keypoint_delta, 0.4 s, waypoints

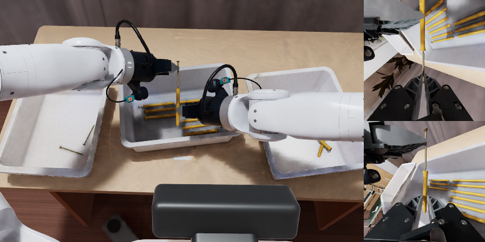R -5 704 454, -70 58 41, 71 58 39, 7. L -17 642 544, 72 54 44, -70 59 42, 3. Camera 835, 0 86 51, 100 0 0

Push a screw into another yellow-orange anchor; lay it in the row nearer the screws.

R500500500505504503495496497 L500503496503498498497503502
